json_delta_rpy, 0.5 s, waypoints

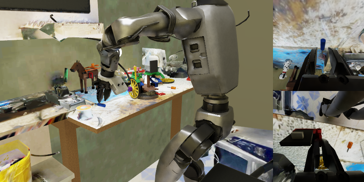R 172 -254 49, -8 2 -100, -18 98 4, 5. L 260 248 32, 30 1 -95, -6 100 0, 25. Camera -363 749 302, 64 -71 -29, -74 -67 0

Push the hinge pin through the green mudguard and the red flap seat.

{"right": {"position": {"x": 0.0, "y": 0.0, "z": 1.0}, "rotation": {"roll": 0.1, "pitch": 0.0, "yaw": 0.0}, "grip": 0.00}, "left": {"position": {"x": 2.5, "y": -0.3, "z": -9.0}, "rotation": {"roll": 0.1, "pitch": -0.1, "yaw": 0.4}, "grip": 0.32}}
